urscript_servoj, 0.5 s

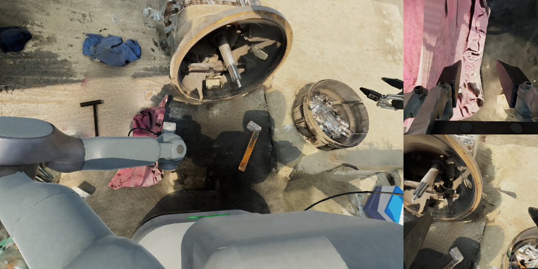R joints -133 28 103 113 64 -35 -33, 419 -456 549, 75 30 -59, 37 -93 0, 101. L joints 8 -49 83 -101 -121 7 -54, 297 147 96, 14 1 -99, -9 -100 -2, 39. Camera 150 196 1028, 22 -23 -95, -6 -97 22
servoj([-2.3212, 0.4948, 1.7971, 1.9718, 1.1200, -0.6123, -0.5751]) # right
rq_move(0) # right
servoj([0.1475, -0.8482, 1.4522, -1.7678, -2.1061, 0.1188, -0.9455]) # left
rq_move(158) # left

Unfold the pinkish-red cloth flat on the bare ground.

servoj([0.2340, -0.9583, 1.4851, -1.6553, -2.0714, 0.0439, -0.9785]) # left
